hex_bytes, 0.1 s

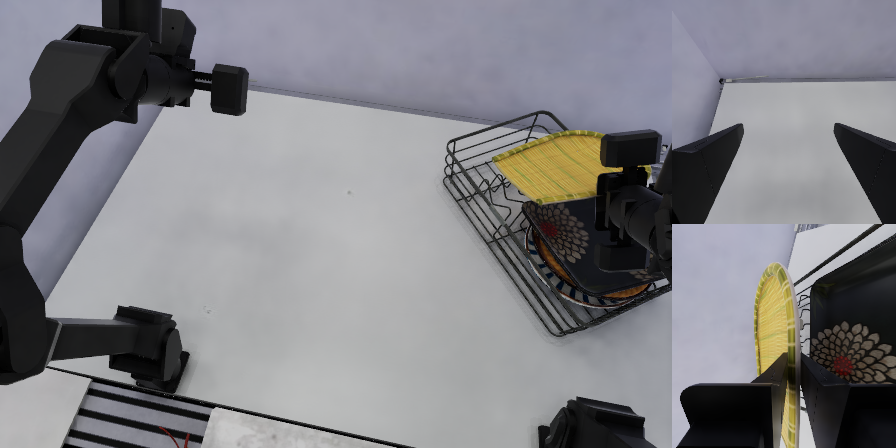R 394 499 389, 16 59 79, 14 78 -61, 7. L -199 426 527, 15 64 75, 98 1 -20, 86. Camera 709, 0 84 55, 100 -1 0

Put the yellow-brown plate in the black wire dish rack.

89F8B27737CB878861FFF800800800800800800000
